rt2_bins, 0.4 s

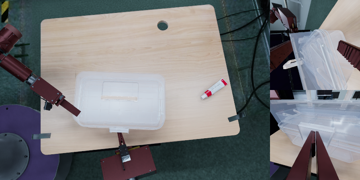R 452 -185 129, 16 93 -33, 99 -17 0, 0. L 342 -40 144, 40 -75 -53, -25 47 -85, 92. Camera 474 -259 946, 11 23 -97, 90 -44 0

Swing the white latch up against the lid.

0 128 130 128 128 128 128 255 128 128 128 128 128 128 0
